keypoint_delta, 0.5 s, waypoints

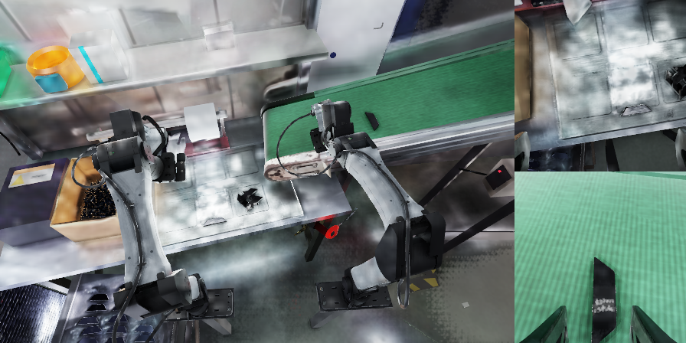R 194 667 585, 3 64 76, 94 -27 19, 43. L -258 606 407, -4 89 46, 100 1 8, 98. Camera 917, -2 83 55, 100 2 0

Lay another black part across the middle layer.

R506520517511504498503507494 L500500500504500500495500499
